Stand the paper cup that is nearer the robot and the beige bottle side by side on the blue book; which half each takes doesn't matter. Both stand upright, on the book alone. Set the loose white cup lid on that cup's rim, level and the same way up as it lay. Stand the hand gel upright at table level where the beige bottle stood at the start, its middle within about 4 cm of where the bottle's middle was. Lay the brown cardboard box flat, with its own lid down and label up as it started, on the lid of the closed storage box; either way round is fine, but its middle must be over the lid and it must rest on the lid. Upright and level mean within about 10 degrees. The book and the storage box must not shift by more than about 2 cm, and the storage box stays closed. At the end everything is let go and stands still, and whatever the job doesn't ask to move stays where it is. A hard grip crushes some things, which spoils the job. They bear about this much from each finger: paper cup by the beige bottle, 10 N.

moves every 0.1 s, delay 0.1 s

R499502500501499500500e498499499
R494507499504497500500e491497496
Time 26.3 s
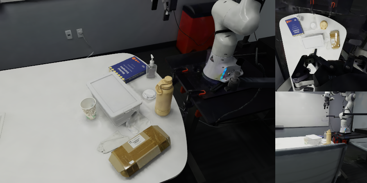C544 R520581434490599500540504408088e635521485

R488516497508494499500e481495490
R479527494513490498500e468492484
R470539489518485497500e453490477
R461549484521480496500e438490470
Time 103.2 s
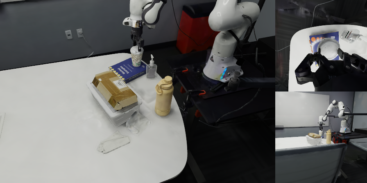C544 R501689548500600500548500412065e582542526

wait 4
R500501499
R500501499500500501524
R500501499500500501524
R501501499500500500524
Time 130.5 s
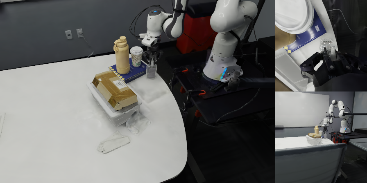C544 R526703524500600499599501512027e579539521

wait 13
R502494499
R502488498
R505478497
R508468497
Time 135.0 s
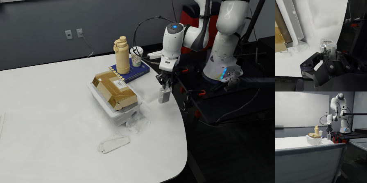C544 R540687449499600502592500538027e582524483

R494520487497501500490
R493517489497501500490
R493512490497501500490
R493508491
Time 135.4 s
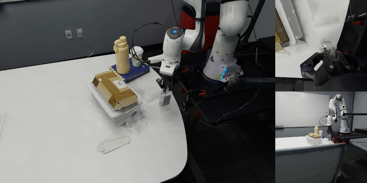C544 R541692448500600501592500538028e575528485

R494505492
R494503493
R494502493
R494502493
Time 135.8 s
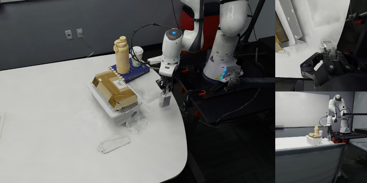C544 R540693447500600500592499538028e573529485

R495502494
R497502496
R498502498
hold
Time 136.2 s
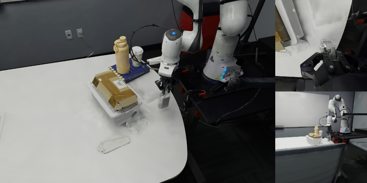C544 R539693445500600499593501538028e572530485

hold
hold
hold
hold
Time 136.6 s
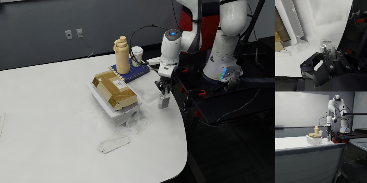C544 R539694445500600499593501538028e571530486

R501502500
R501505500
R500510500
R500515500
R499517499
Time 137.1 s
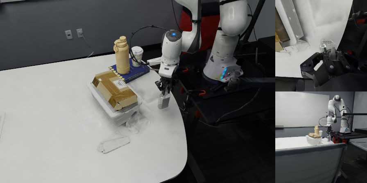C544 R539695446499600499592501538028e570531485

R499518498
R499517497
R499517497
R499514497
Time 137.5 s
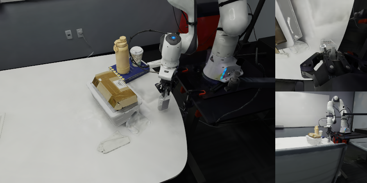C544 R539699446499600500592501538028e565534486

R498511497
R498507497
R498504497
R498502498
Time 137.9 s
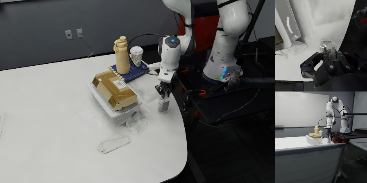C544 R539702446500600499593501538028e561538486

R498500499
R498500499
hold
hold
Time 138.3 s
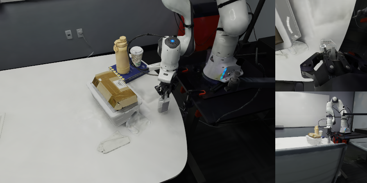C544 R539703446500600499593501538028e561538486

R500500500500501500526
R500500500500500500526
R501500500500500500526
R501500500500500500518
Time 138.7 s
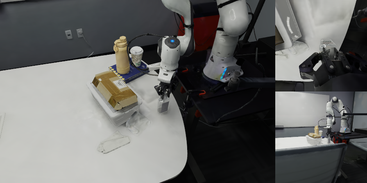C544 R539703445500600499593501537040e561538486

R501495501500500500508
R501491501
R501481501
R501471502
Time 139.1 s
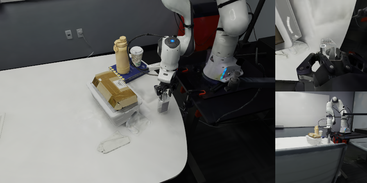C544 R539702445500600498593501537053e562537486

R502462504
R505456508
R508458513503498501500
R510462517504498501500
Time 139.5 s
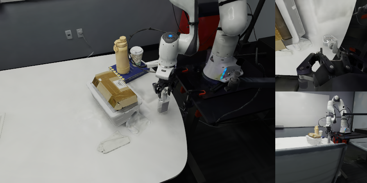C544 R536694441500600495593502536053e569532486

R512470520505498501500
R513476522506498500500
R513482522506498499500
R513487523507498499500
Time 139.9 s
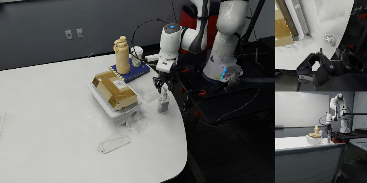C544 R536685440499600493593504536053e581525483

R512491523507498499500
R513494523507498499500
R513496523507498498500e520494499
R513497524507497498500e512497516
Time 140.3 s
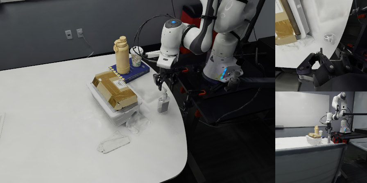C544 R536680440498600493594505535053e590521478

R512496521506498498500e506499534
R511493516505498498500e502500550
R510485512503498498500e504502573
R510478510503498497500e507504591
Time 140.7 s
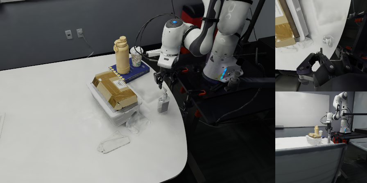C544 R536680443497600497593504536053e594520472

R511472508502499497500e511506606
R511466506501499498500e514509620
R512466504e512511625
R513467501e509514629
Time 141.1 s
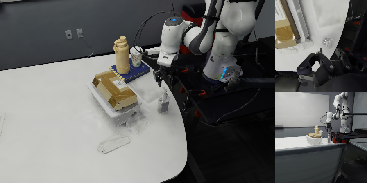C544 R535678446497600500593503537053e598520473

R516473499499500496500e503516624
R519480498499500495500e497517618
R521486497498500495500e492518609
R522492497498500494500e488519597
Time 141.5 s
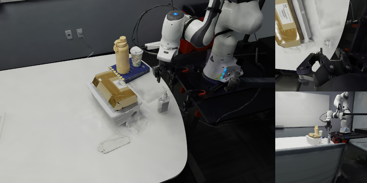C544 R534671446494600501592505538053e602519481

R522498497498500493500e485519583
R522502498499500493500e485517568
R521504498499500493500e487515550
R517503498499500494500
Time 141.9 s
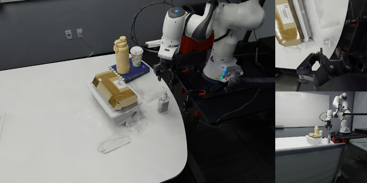C544 R535670446495600500592505538053e601521496

R512500498500500496500
R509499500501500497500
R508499502501500497500
R508500502501500497500
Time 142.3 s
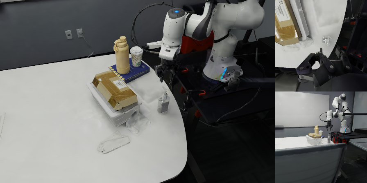C544 R537670445497600498593503537053e599523502

R506499501
R504499500
R503499500
hold
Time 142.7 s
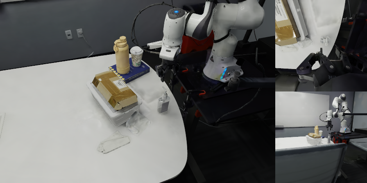C544 R539670446499600499593501537053e600523503

hold
hold
hold
hold
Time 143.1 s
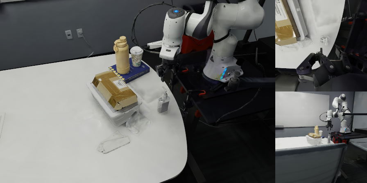C544 R539670445500600499593501537053e600523504

hold
hold
hold
hold
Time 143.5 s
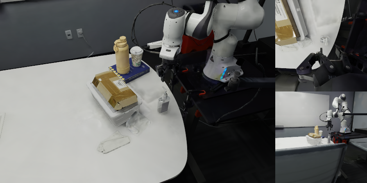C544 R539670445500600499593501537053e600523504

hold
hold
hold
hold
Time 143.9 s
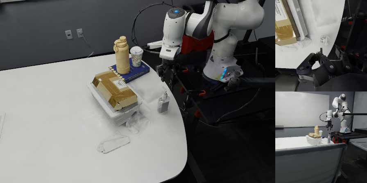C544 R539670445500600499593501537053e600523504

hold
hold
hold
hold
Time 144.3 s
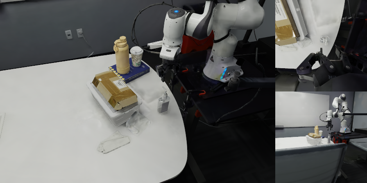C544 R539670445500600499593501537053e600523504

done
